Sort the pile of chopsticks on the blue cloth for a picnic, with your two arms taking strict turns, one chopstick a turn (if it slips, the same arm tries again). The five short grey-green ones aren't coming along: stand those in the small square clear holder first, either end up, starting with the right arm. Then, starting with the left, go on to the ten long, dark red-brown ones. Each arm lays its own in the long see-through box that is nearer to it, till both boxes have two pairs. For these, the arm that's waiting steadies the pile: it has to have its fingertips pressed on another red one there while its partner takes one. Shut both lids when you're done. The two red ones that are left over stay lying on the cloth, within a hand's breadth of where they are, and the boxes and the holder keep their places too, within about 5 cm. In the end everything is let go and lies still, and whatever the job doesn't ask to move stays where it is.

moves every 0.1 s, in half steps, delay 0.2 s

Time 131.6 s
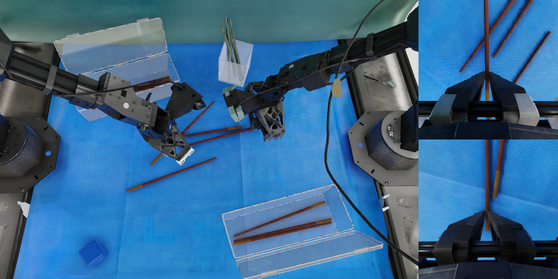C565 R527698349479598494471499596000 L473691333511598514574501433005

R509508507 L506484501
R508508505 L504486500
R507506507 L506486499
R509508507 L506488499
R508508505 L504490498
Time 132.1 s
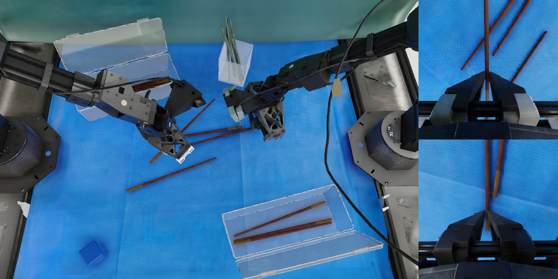C565 R527698349479598494471499596000 L473689333511598514574501433005

R509508507 L502494500
R509508507
R507508507
R509508507
R509508507
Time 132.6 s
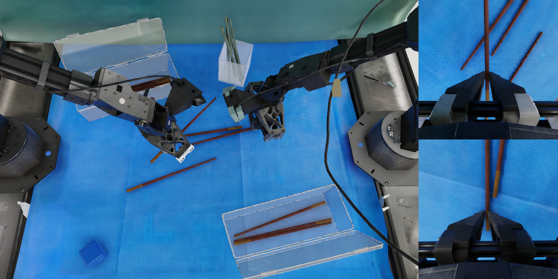C565 R527698349479598494471499596000 L474688333512598514574500433005

R509508507
R509508507
R509508507 L487494509500506502496
R507506507 L472488515502512504496
R509508507 L438476538505526507496
R510508505 L406468554507538511496
R507506507 L384458566509542511496
R509508507 L378456570511542511496
R509508507 L372464569511538511496
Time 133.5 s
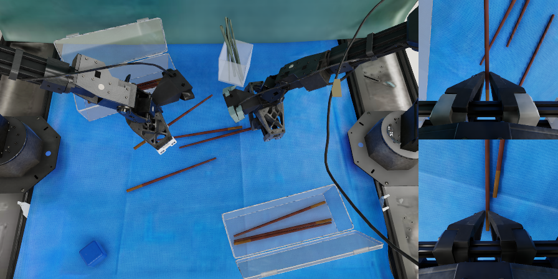C565 R527698349479598494471499596000 L464682339512598514558504419005

R510508505 L372470571511532509496
R509502507 L384492588506520517496
R507494507 L399510604504510523496
R504484504500500496518 L417524598499500524496
R502474504501502494518 L435528584496498522496
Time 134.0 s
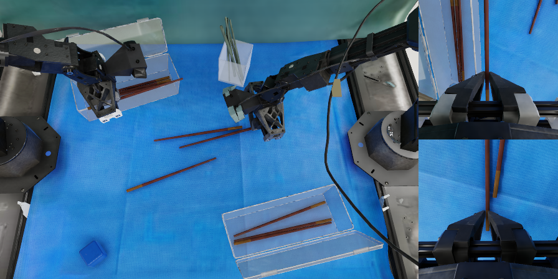C565 R527698349479598494471499596000 L439672358511597520533515407005

R491472505502502496513 L459540548494498517496
R481470506502502500500 L481548524497498510496
R475472505 L495562508
R477476504501500506500 L494578501
R479478504503500506500 L490582499495498506496
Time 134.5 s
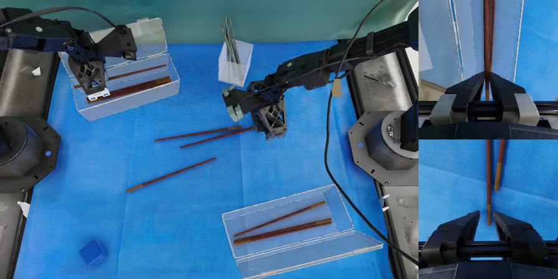C565 R530697349486599494472502596018 L430677372501598520531519407005

R482480502501500506500 L490580497495498506496
R482482502501500506500 L490560497495498506496
R481482504501500508500 L488542495495498506496
R485484505501500506500 L492528495496496504514
R490486503 L496522496496496504510
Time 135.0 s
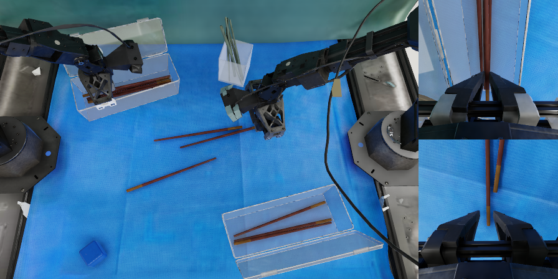C565 R529696349486599495472501596018 L430689373501598520530519406005

R494494501 L494518495495498506506
L492516495496496504500
L494514495
L494514495
L494512497
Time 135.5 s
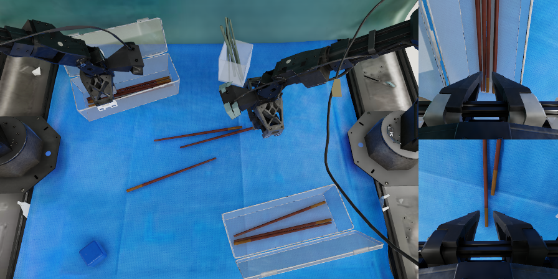C565 R527694349483598495472500596018 L430691373501598519530518406014

L494514495
L494510497
L496506498
L496504500
L496504498
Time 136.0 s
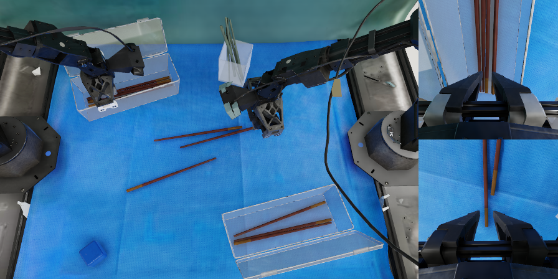C565 R527694349483598495472500596018 L430692373500598518531518406014

L496504498
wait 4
L500486498
L502472496
L505438494502502500500
L511410493
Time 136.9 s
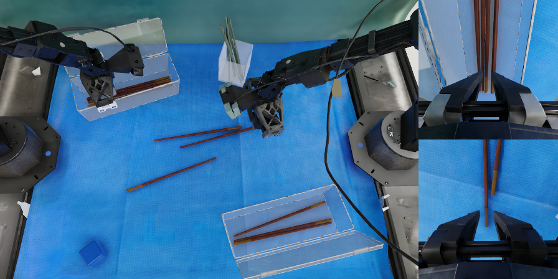C565 R527694349483598495472500596018 L429692372498598517532517407014

L536414482503508494495
L553434469499512492495
L584478450495518487500
L605510437494522485500
L620532426492520483500
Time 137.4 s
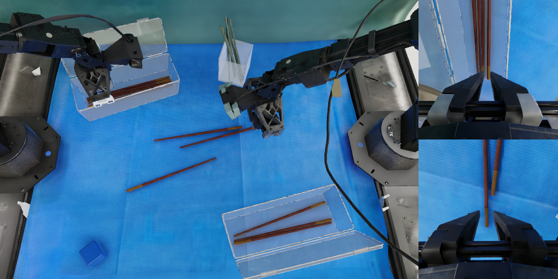C565 R527694349483598495472500596018 L433680367500599516530515406009

L627540423490518481500
L627542423490514479491
L629542423490512479491
L614534434494508481500
L595528442494506483500
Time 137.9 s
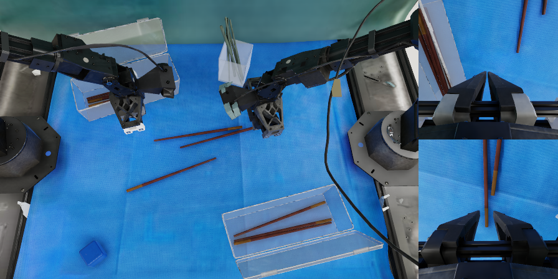C565 R527694349483598495472500596018 L456689351512599508519505402000

R508500499 L562518464497504488500
R517500496 L540512482499502492500
R514506497 L523514492
R514514497 L514518497
R512524497 L511514495
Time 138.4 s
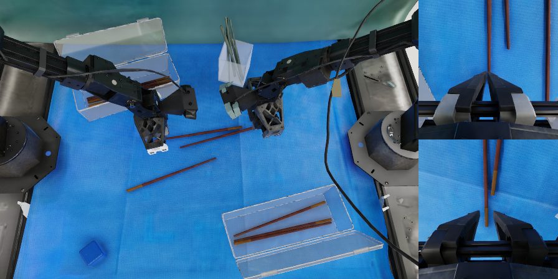C565 R527694349483598496472499596018 L469696342519598504517500401000

R514534497 L505512494
R510536499 L499510494
R502530500 L498508496
R504520500 L495510493
R504512500 L495508493
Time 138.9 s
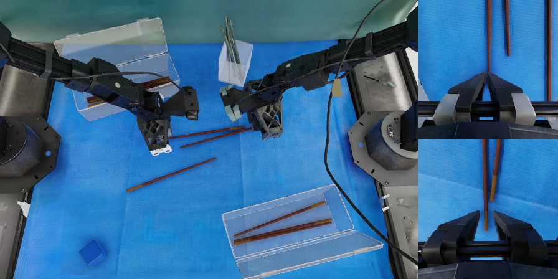C565 R527697349482598496472499596018 L471698343522597504517500402000

R502506500 L495508493
R502506500 L495508491
R502506500 L495508493
R502506500 L495508493
L495508493
L495508493
L495508493
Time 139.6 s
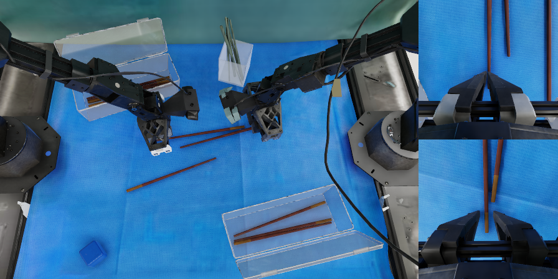C565 R527699349483598495472500596018 L471698343522597504517500402000

L495508493
L495508493
L495506493
L495508493
R500500500500500500483 L495508493
R500500500500500500483 L495508493
R500500500500500500494 L495508493
L495508493
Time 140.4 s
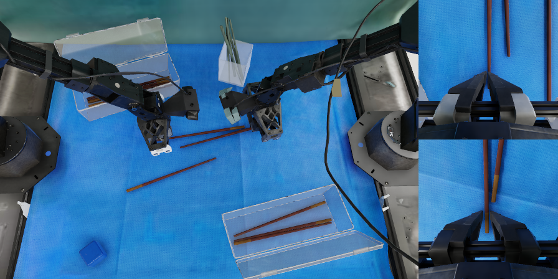C565 R527699349483598495472500596006 L471698343522597504517500402000

L495508491
L495506493
R502496500 L495506493
R500490500 L495508493
R498470500 L495508493
R498454500 L493510493
R496440502 L495508493
R494434501 L495508493
